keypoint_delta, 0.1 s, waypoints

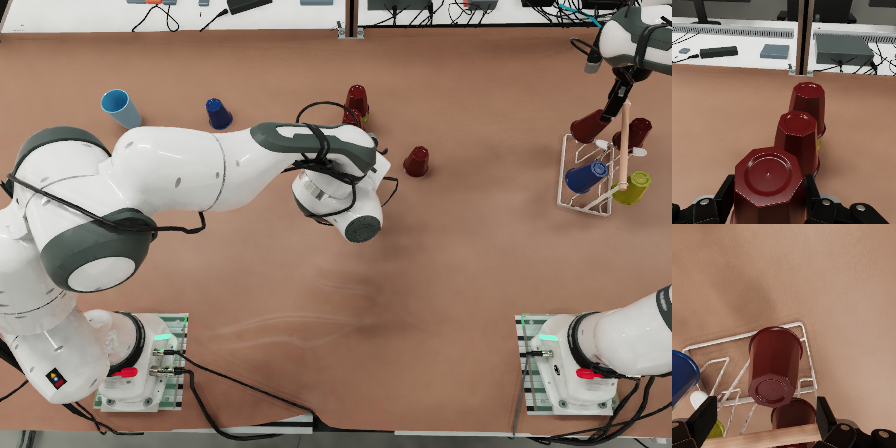R 656 853 597, 15 98 -15, 49 6 87, 83. L 7 895 525, -9 54 84, 100 0 10, 60. Camera 1048, -2 94 33, 100 2 0

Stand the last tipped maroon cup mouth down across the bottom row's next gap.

R501501499496500497503499504 L501500499459499497539500504
